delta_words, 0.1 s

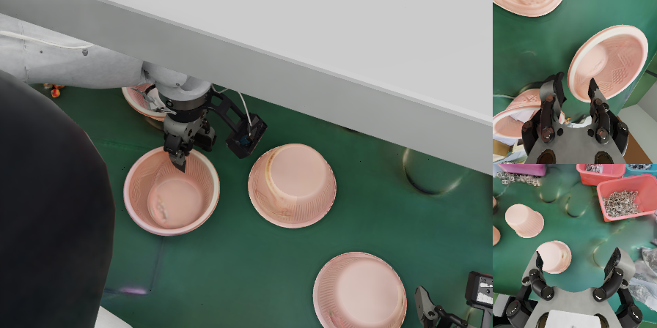R 290 739 75, 17 59 79, 98 1 -22, 121. L -98 860 323, -4 96 -28, -43 -27 -86, 42. Camera 949, 0 94 33, 100 0 0

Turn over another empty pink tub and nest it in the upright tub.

L right 9 up 30 tipaway 1 ccw 1 tipright 1 open 10
